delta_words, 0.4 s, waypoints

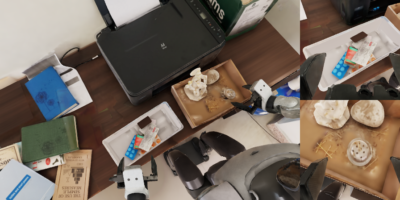R 342 675 219, -55 70 46, 64 0 77, 81. L -46 582 -18, -3 57 82, 100 -3 5, 81. Camera 763, -1 96 28, 100 1 0

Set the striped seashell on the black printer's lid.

R right 6 down 3 away 1 tipnear 1 cw 3 tipright 1
